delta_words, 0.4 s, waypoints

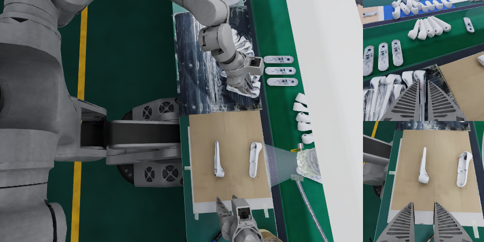R 162 763 -133, -3 94 34, 99 0 10, 49. L 284 792 299, 55 82 -16, -28 0 -96, 17. Base. Camera 845, 0 98 20, 100 0 0

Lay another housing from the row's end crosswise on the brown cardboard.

R down 1 near 1 tipaway 0 open 1 L down 10 open 1 B499500500
